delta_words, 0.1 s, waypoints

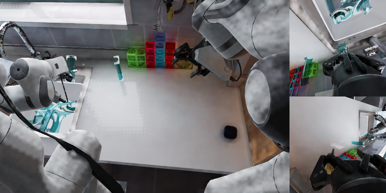R 100 717 569, -57 82 6, -78 -56 26, 88. L -416 842 668, 6 82 57, -90 -20 39, 6. Camera 1117, -5 84 53, 100 6 0

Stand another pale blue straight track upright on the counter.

R away 1 tipaway 0 L right 33 up 12 away 13 tipaway 4 cw 7 tipright 2 close 6
